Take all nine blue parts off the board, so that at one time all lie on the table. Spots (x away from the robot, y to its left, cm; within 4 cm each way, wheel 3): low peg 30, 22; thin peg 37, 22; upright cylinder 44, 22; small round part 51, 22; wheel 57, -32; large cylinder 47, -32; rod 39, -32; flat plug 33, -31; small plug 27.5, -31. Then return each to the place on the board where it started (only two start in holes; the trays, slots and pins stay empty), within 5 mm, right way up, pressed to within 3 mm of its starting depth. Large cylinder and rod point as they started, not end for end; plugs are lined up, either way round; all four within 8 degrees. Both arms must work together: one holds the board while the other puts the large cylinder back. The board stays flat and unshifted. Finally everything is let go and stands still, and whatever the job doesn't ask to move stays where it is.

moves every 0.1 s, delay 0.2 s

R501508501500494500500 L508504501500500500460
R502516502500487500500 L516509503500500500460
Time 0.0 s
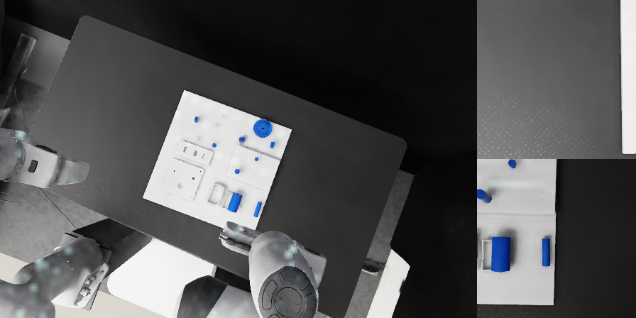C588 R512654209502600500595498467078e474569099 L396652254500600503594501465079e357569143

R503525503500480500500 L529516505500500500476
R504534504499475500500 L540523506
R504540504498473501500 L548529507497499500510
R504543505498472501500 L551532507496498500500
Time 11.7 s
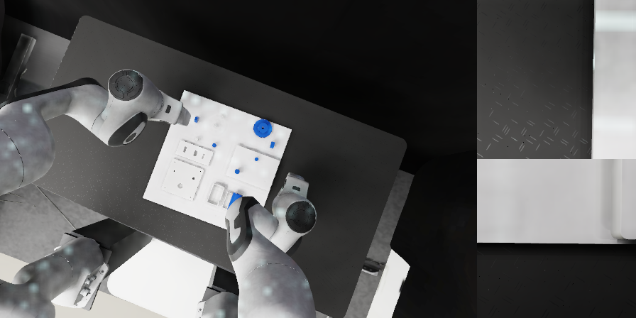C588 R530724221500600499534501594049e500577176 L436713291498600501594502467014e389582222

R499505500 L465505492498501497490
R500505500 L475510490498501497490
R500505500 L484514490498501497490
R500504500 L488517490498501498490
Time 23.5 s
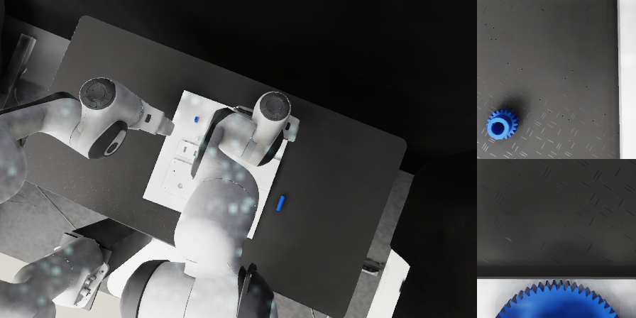C588 R515722283499600500594501465037e482598198 L427708283500600499593500463039e384575214

R500491496499500500469 L542497481
R499483494500500500469 L542496482
R502471492 L543497483
R505459491 L544497483
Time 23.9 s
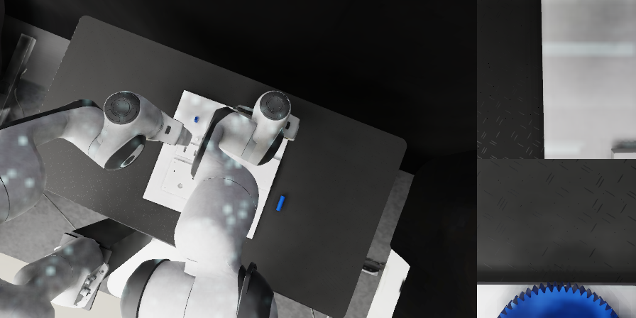C588 R515722284500600500594501466032e482598199 L438708276501600499593499464039e388575212

R515458483 L544499483
R523462473 L544500484
R529472464497499500490 L544501484
R533480459496499500490 L544501485
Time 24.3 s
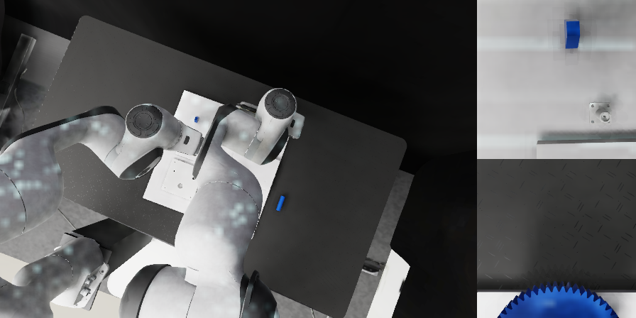C588 R519716285500600503594501465032e483595197 L453706269502600500593498464039e393575210

R533486459496499500490 L543501485
R533488460497499500490 L541501486
R532489461 L533501490501498502500
R531489462 L526501494501498502500
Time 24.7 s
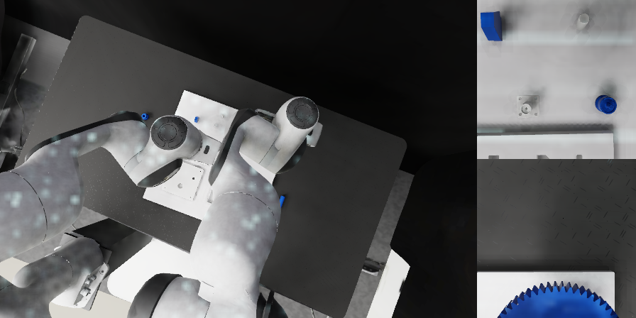C588 R530713278499600502594501465032e487591194 L465706263503600499593497464039e397576210

R531491463 L515501499501498503500
R531493464 L507501503501498503500
R529500466 L503501504501498503500
R524504468 L502501505501498503500
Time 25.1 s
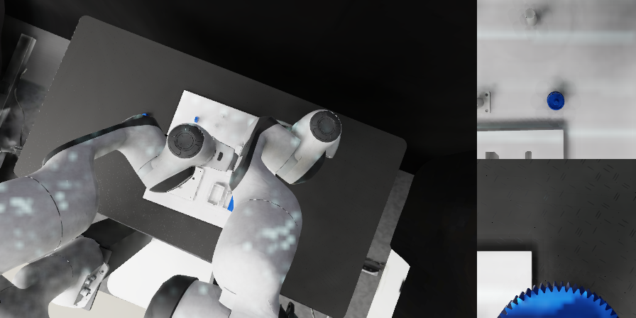C588 R542713270499600501594501465032e492590192 L472706260503600499593497464039e400578209

R515504475 L502500504501498503500
R506509482 L502500504501498503500
R500512488 L502500504
R498514491 L502501503
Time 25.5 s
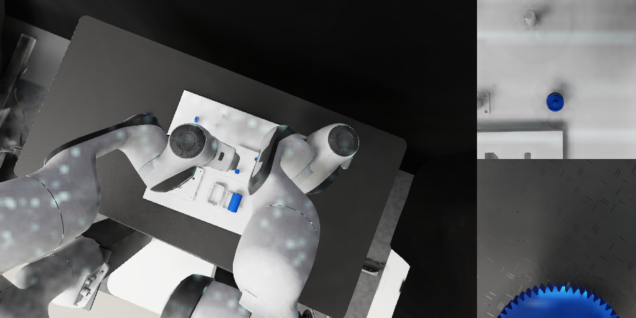C588 R551716263499600500594501465032e497590192 L473706260502600500594498465039e401578210

R498514492
R498513493
R497510494
R497508496
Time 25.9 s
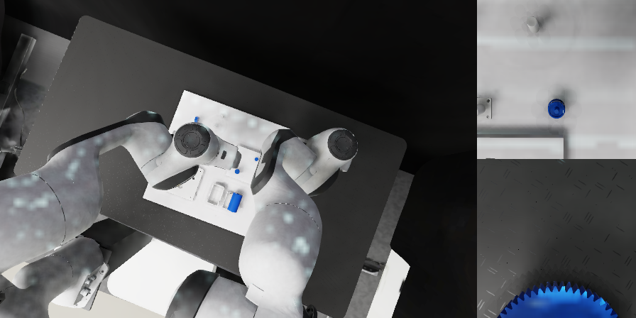C588 R552720261500600500594500466032e498592193 L473706261500600500594500466039e401579210

R497504497 L498499500
R497501498 L499499500
R497499498
R497498498
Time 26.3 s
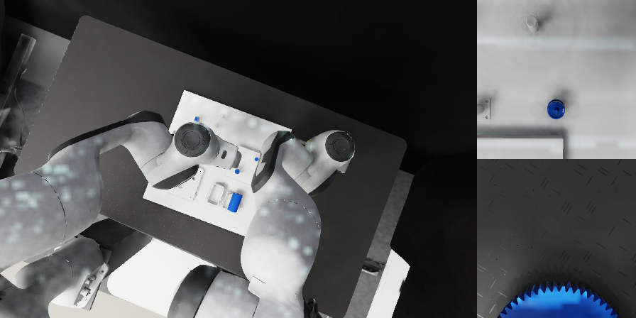C588 R552723261500600499594500466032e499593194 L473706261500600500594500466039e401579211

R498497498
R498497498
R498498497
R498498497
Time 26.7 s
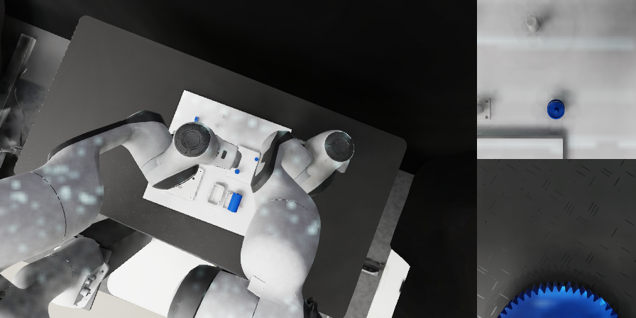C588 R552723261500600500594500466032e499593194 L473706261500600500594500466039e401579211

R498500497
R498502497
R498503498
R499504499
R500503499
R500502500
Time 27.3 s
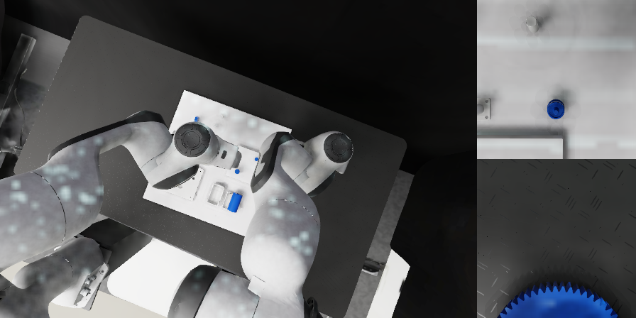C588 R551724260500600500594500466032e499593194 L473706261500600500594500466039e401579211

R500502500
R500502500
R500502500
R500502500
R500502500
R500502500
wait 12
R500499500500500500525 L502504505
R500497500500500500525 L505509511
R500497500500500500524 L509519519
R501496500500500500506 L513529526
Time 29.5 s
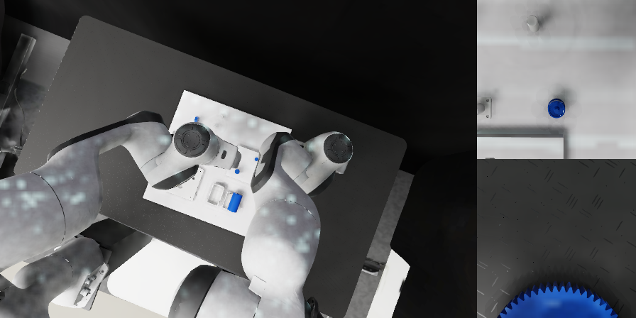C588 R551724260499600500594501466041e499593194 L473706261500600500594500466039e401579211

R501495500 L516539526
R502495499 L518547523
R501488498 L516549517
R500481496 L514547511
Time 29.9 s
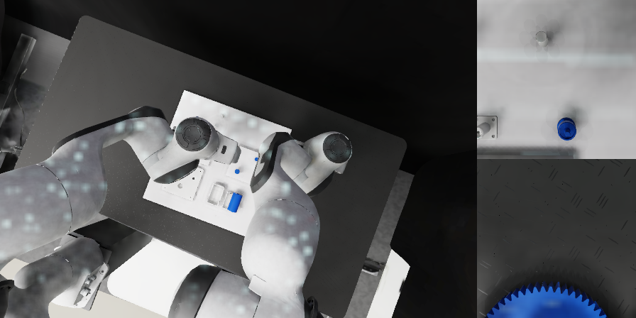C588 R551724260499600500594501466055e499594194 L473710265499600501594501466039e403581214

R500469496 L511537507
R500457496 L508528504
R498453496 L508518505
R496455494 L508512506
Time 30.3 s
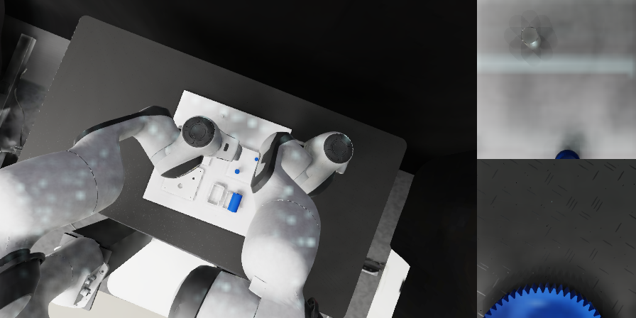C588 R551724260500600501594501466055e499593194 L474719266500600500594500466039e406587219

R494465492 L508510507
R494476491497500500500 L508509506
R494484491496500500500 L508509506
R495488492496500500500 L508509505
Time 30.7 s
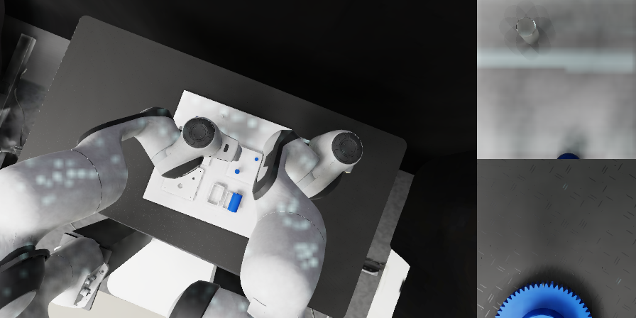C588 R552714262499600503594502466055e498588190 L474722266500600499594500466039e407589220

R496488493496500499500 L507509504
R497487493497500499500 L505507503
R496487495 L502504502500500500461
R496489496 L500500501500499500461
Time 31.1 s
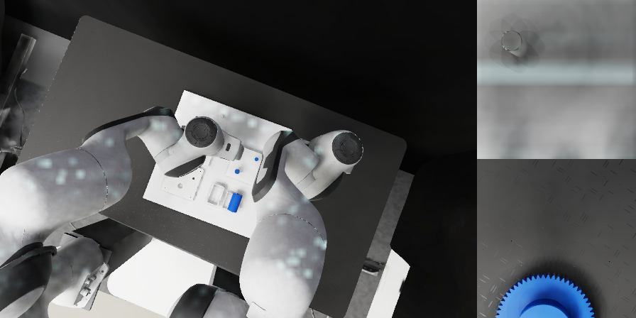C588 R552714261499600502594502466055e498587189 L476723267500600500594500465039e409590220

R497493497 L499497500500499500478
R499498498 L499496499500499500489
L498497499500499500489
R502503500 L498497498500499500489
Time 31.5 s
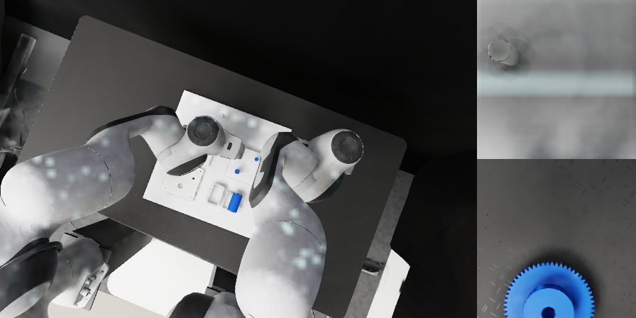C588 R550710259499600500594501466055e497585187 L476725268500600500594500465011e410592221

R499499502 L497489497
R497495504 L496480496
R483491507 L489470494
R470488510 L481462491
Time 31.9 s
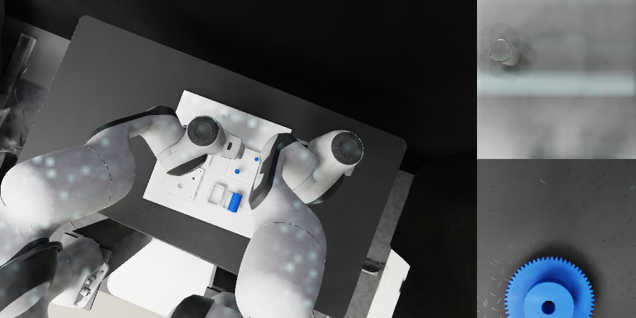C588 R550710259499600500594501466055e497585186 L476725268500600500594500466011e410592221

R459489512 L466465486
R454491512 L454471481
R453494511 L446480478
R455496510 L443486477497501500490
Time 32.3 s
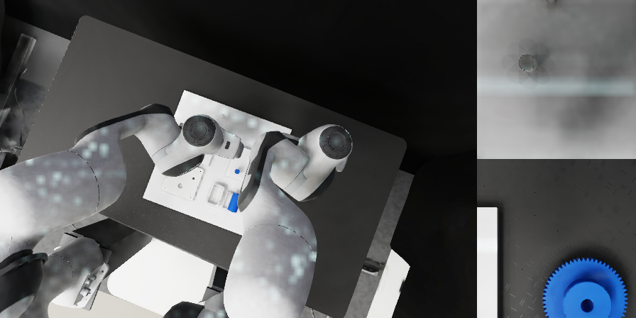C588 R544708261500600500594500465055e494583185 L475718269501600502594500466011e407588218

R456497511 L444491477498502499490
R457497511 L445492477498502498490
R456497512 L446493477498502498490
R456498512 L447492478498502498490
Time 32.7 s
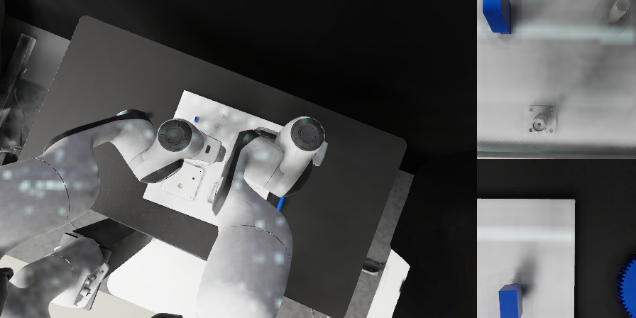C588 R528707265500600499594500466055e488582184 L460715265499600502595502468011e400580214

R455498512 L447492478498502498490
R455498513 L448491478
R455498513 L448491478
R456497514 L448491478
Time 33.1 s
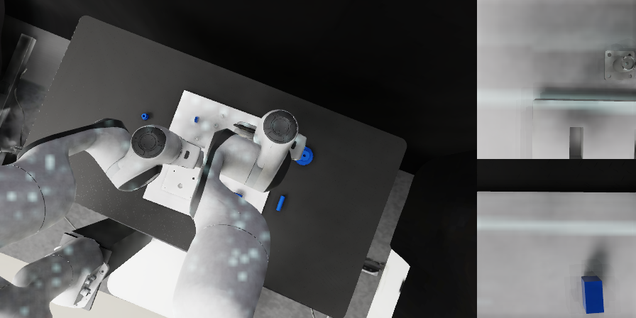C588 R514706269500600499594500465055e484581184 L446716261499600501594501467011e394576212

R456497515 L448492478
R456497516 L448492478
R456497517 L447492479
R456497519 L447492479
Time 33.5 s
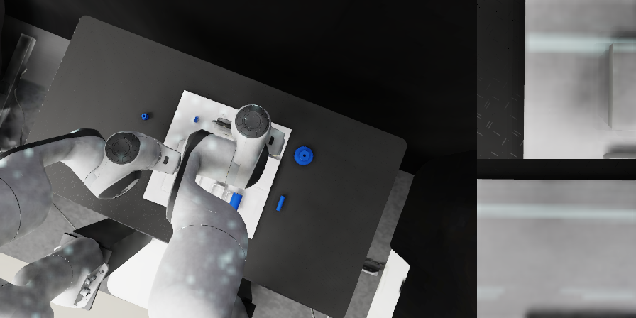C588 R502706271500600499594500465055e480581183 L435716258500600500594501467011e389573209

R456498520500500500486 L447493479
R456499521500501500486 L448495479
R456500521500501500495 L449500480
R456502522500500500508 L450505480
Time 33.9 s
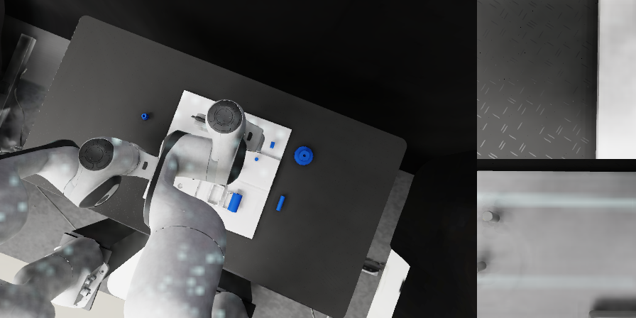C588 R487705274500600500594500465039e475581183 L419716253500600500594500467011e384570206

R456504523 L458514483
R458506523 L466519486
R469508521 L478518489
R473510520 L488518491499503500490
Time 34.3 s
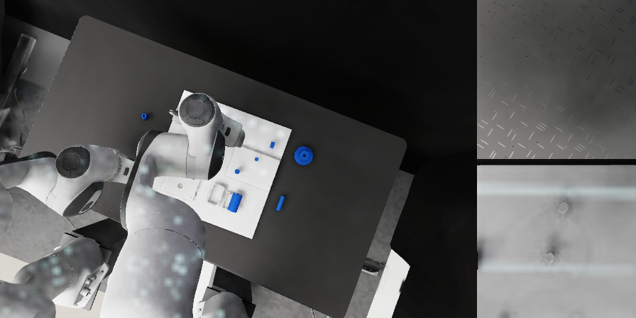C588 R473703277499600500594501465038e471582182 L407718250501600500595499468011e381570206

R478510519 L496517493499503500490
R479509519 L498515494499504500490
R481508518 L498512496499503500490
R483508517 L498509497500503501490
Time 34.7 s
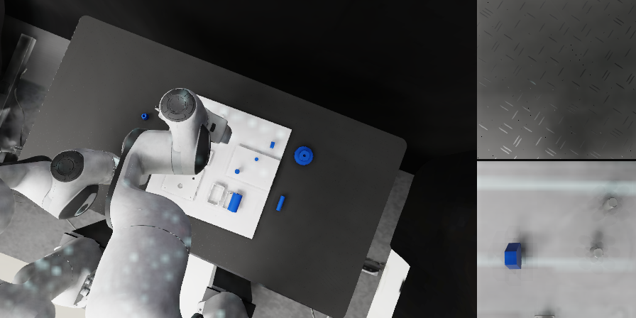C588 R465703279499600500594501465038e468583183 L403722248501600500595499468011e381571209

R485508516 L498507499
R486508515 L498505499
R489508514 L499505499
R492508513 L499505499
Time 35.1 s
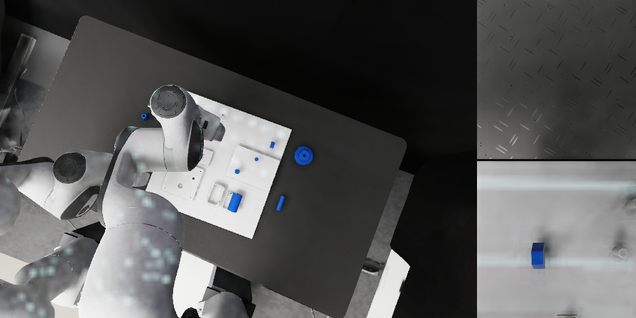C588 R461703280500600500594500465038e467584184 L403723248501600501595500468011e383572211

R495508512 L498504499
R496508512 L499504500e497503506
R497508511 L499502500
R498506509
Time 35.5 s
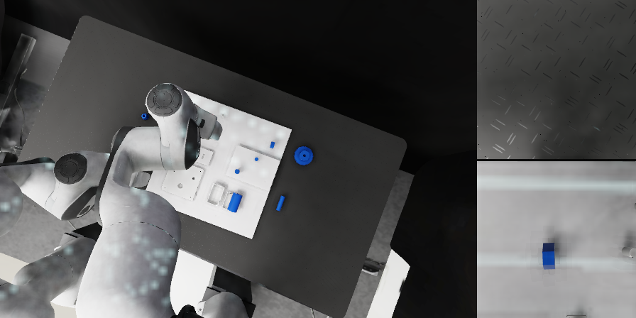C588 R459703281500600500594500465038e466585184 L403724247500600501594500466011e384573211

R499504505
R500500502 L499501500
R501498500 L499503498
R502496499 L499505497
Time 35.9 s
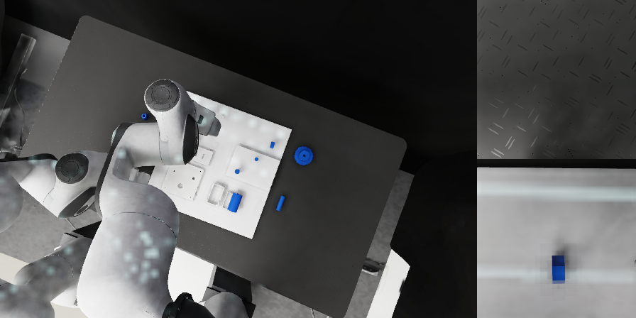C588 R458705284501600500594499465038e465587187 L403725247500600501594500465011e384573213

R501497498 L499507496
R501497497 L499505497
R500497497 L500503497
R499497497 L502501498
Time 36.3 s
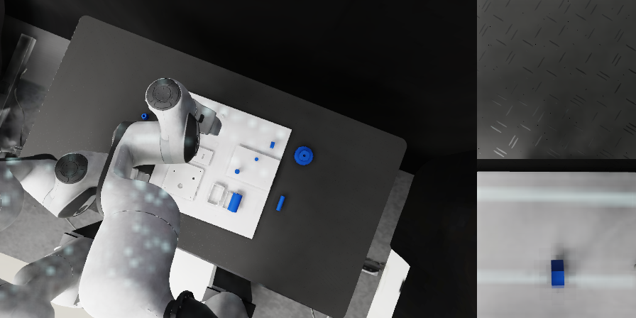C588 R459705285500600500594500465038e465588187 L402726247500600500594500466011e384574214

R499497497 L503500499
R499497497 L503500499
R500497497 L503500498
R500498497 L503500498
R501499497 L502500499
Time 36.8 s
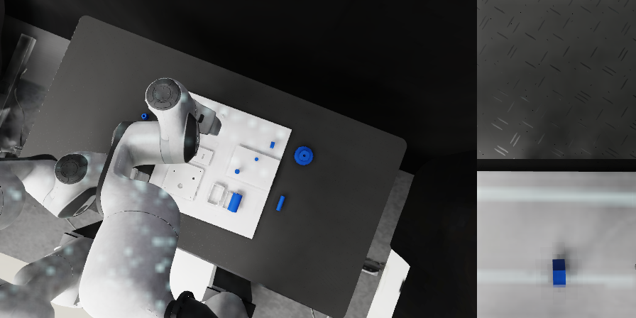C588 R459705285500600500594500465038e465588187 L402726247500600500594500466011e384575215

R501500497
R501501497
R501501498
hold
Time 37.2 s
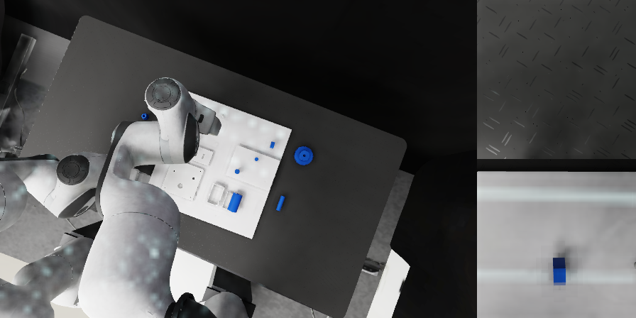C588 R459705284500600500594500465038e466587187 L403726246500600500594500466011e385575214

hold
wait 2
R502505506 L500500500499500500523
R505511511 L500500500499500500523
R508524517501498500500 L500497499499500500522
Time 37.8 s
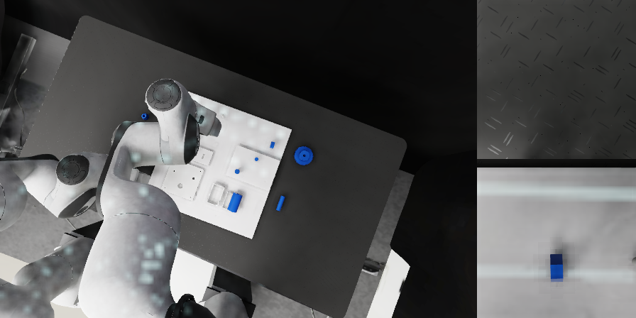C588 R459705284500600499594500465038e466587186 L402726247500600500594500466011e385575214

R510537524 L499494498
R508541526501497500500 L499493498
R505544525 L497483498
R501544523 L497473497
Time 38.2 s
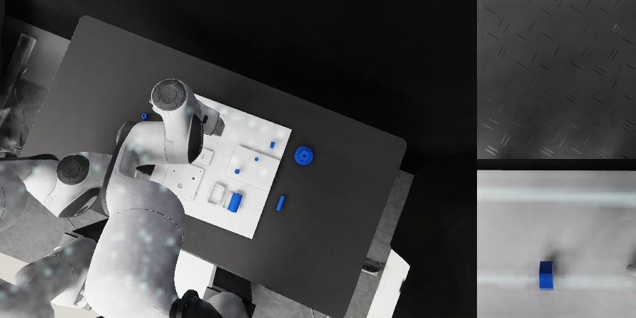C588 R461708284500600499594500465038e467589188 L403726246500600500594500466035e384575214

R498539518 L496464498
R496534515 L495457499
R497526512 L492460498
R497519511 L489467495
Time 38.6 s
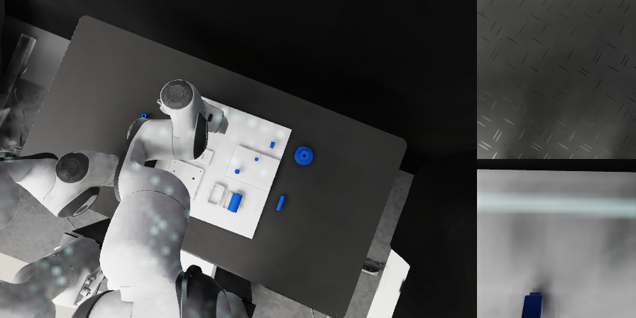C588 R463718287501600499594499466038e466595194 L404723247501600498594498466035e381573212

R498513512 L487477492
R498510512 L487485490
R498510512 L488490491
R498510512 L489492492
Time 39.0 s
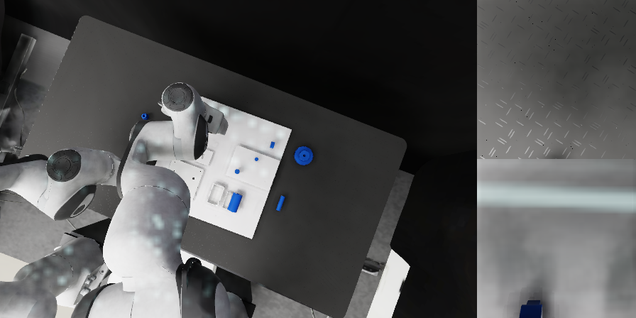C588 R463721287501600499594499466038e466597195 L405716248501600500594499467035e377568204

R497510512 L490492493
R498510511 L490492493
R499508508 L491492494
R499506505 L493492497
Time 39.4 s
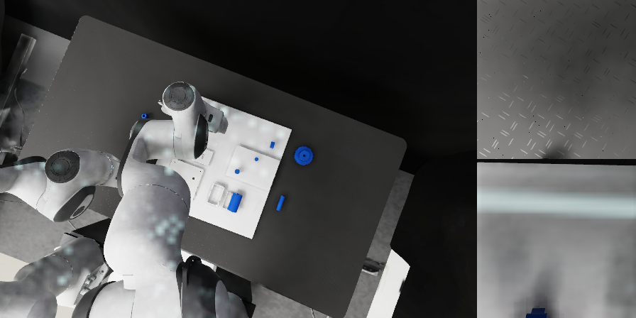C588 R462722288500600499594500467038e466598196 L404716247501600499594499467035e377567202

R500498501500499500462 L496494499
R500490499500499500462 L498496500
R501477495500500501477 L500499501
R502467492500500501493 L502502501
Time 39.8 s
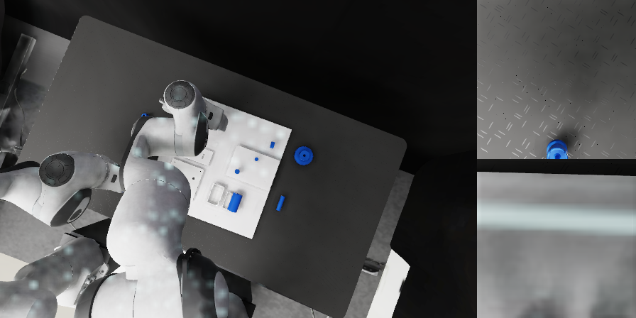C588 R462724290500600500594500467023e465601197 L402714246500600499594500466035e376566199

R506457485499500500493 L502503501
R510450478498500500493 L502503501
R519453463 L502503501
R526458451497500499493 L502503501
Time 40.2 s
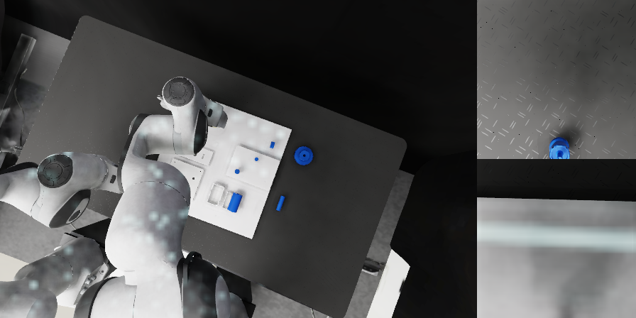C588 R462719292499600502595502467008e466598196 L402713245500600500594500466035e376566197

R528466445497500499493 L502503501
R530475440497500499493 L502503501
R531482439 L502503501
R530487440 L502503501
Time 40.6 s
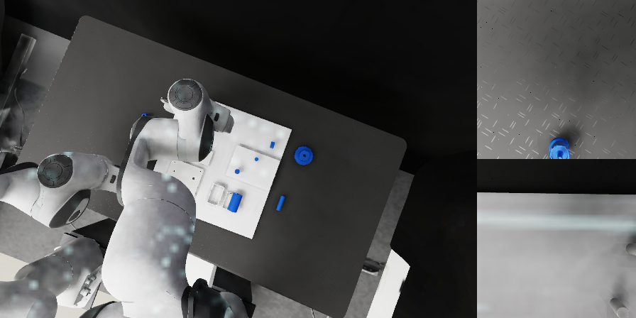C588 R468710286498600501594502466008e469590190 L402713245500600500594500466035e376566197

R531489440 L502503501
R531490439 L502503501
R529489441 L502502502
R529489441 L502496502
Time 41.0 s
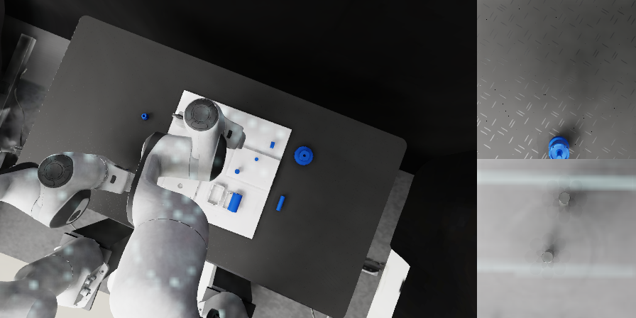C588 R476708274498600500594502466008e473583184 L402713245500600500594500466035e376566197

R528488441 L503490502501501499500
R529488440 L513480501501505499500
R529489439 L522472499501509500500
R527489440 L526465499501510501500
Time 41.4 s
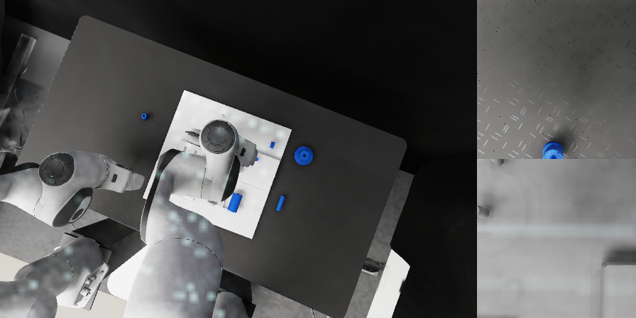C588 R485708263498600500594502465008e477578179 L403713246501600499594499466035e377566197

R526490440 L533466498502511502505
R525490440 L538470497503511502505
R524490441 L541476495503511501505
R524490440 L543482495502510501500
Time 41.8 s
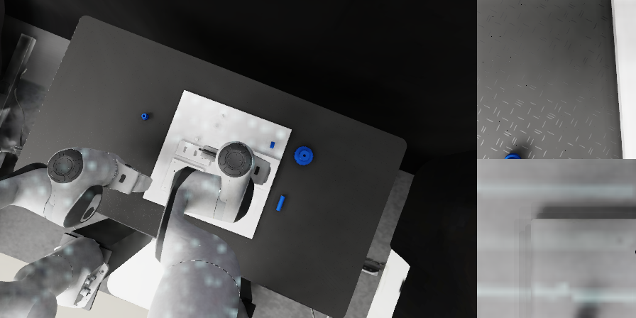C588 R494708251499600500594501465008e481574173 L412708246502600498590497456036e379565192

R524491440 L544486495502509501500
R523491441 L544489496501509502500
R522492441 L545492496501509502500
R521492441 L546495497500510502500
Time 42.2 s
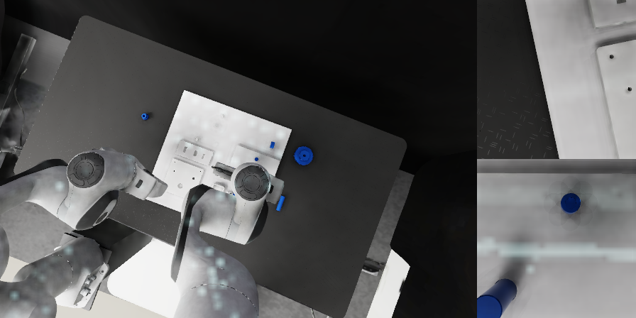C588 R502708241499600500594501465008e484571168 L424704245502600499585498447038e381564189

R519492442 L547497497500509502500
R519492442 L547499498500509502500
R518492442 L548499498500509502500
R516493443501499501493 L548499498500509502500
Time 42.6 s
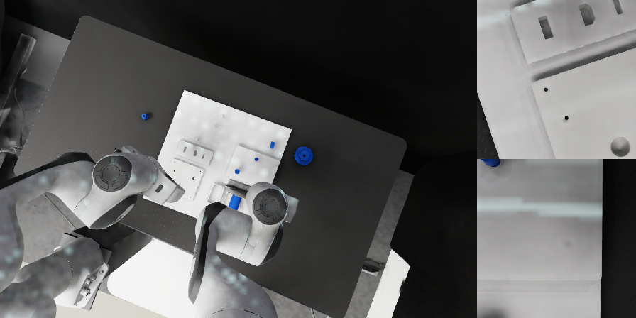C588 R513707228500600500594500465008e489568161 L440701244502600500577498436038e383565191

R515494443 L548498498500510502500
R514496443 L548498499501510502500
R512497444 L547497499501510502500
R510505447501498502493 L548497500501509502500
